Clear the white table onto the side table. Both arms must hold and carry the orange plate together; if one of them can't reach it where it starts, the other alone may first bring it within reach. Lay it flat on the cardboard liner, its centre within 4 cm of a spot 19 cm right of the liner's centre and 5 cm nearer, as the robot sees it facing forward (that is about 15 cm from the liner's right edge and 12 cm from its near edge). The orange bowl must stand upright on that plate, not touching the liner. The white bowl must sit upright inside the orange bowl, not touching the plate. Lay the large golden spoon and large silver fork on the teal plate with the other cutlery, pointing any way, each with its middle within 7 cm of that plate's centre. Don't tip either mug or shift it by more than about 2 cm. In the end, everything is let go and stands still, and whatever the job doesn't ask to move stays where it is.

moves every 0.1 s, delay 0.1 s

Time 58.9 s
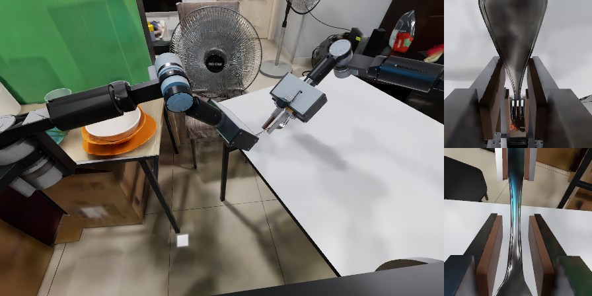C547 R530612374435564460447500585023e638554345 L521613368560571538447499585014e393571325 E493548

R513471507500500500510
R522469505500500500512 L481497499500496499490
R530471502500500500509 L463494498501492499490
R535479498501501500507e527495488 L448492497502489499490e454487500
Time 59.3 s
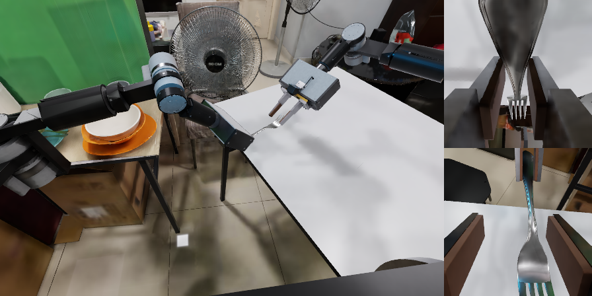C547 R540599376435564459447501585041e643550342 L513612368558570542442500581014e385570325 E493548

R537485494501501500505e530500486 L437491496502487498490e447487497
R534488494500500500506 L434490497502487499490
R529490495500500500505 L435489496502487499490
R515495498 L435489496502487498490
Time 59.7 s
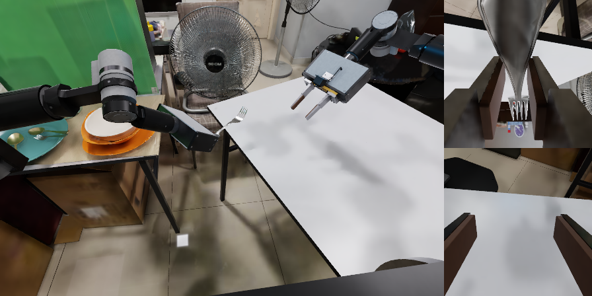C547 R554593373435564459447500585050e652548338 L485608366549568555426499568014e364566323 E493548

R503499500 L434491497502486498490
L434492498502486498490
L434493498502487498490
L434495499500483499490
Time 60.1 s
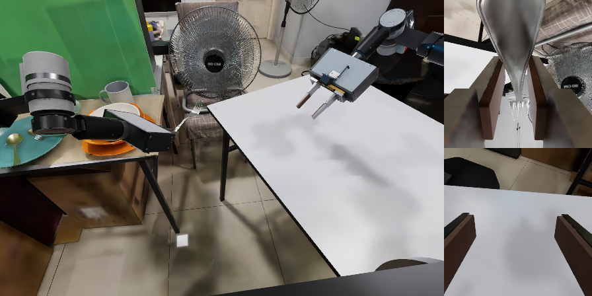C547 R555593373435564460447500585050e654548336 L455604364538564566414500550014e345566316 E493548

L433496499498479500490
L435496500497478499490
L434497501497477499490e478505486
Re500506501 L434499502497477500490e480507487
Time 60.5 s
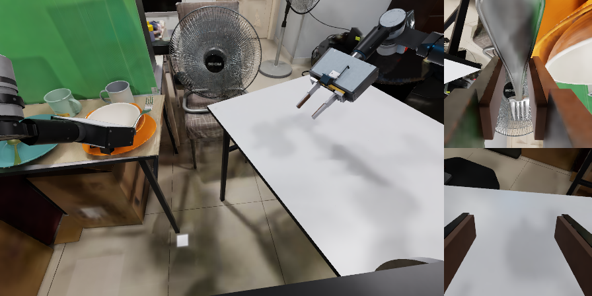C547 R555593373435564460447500585050e654548336 L425603365514567573402502517014e332565309 E493548

Re500506501 L435501502496477499490
L435500503496477499490
L434500503497477500490
L434500502497477500490
